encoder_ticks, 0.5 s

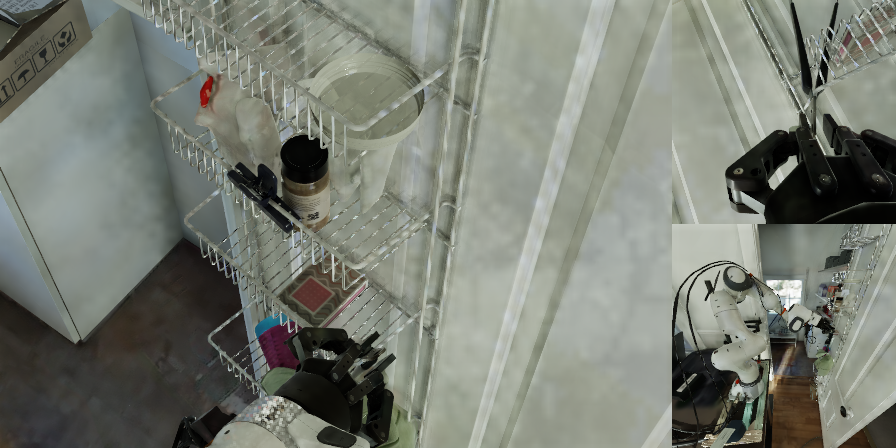R joints -55 -33 86 -148 37 197 40, 571 198 332, 88 -7 -47, 29 86 42, 23. Camera 148 3 1227, 50 29 -82, 50 -87 0
1423,1674,3029,363,2466,4286,2500,23

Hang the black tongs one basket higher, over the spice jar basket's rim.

1416,1673,3036,364,2464,4288,2510,0
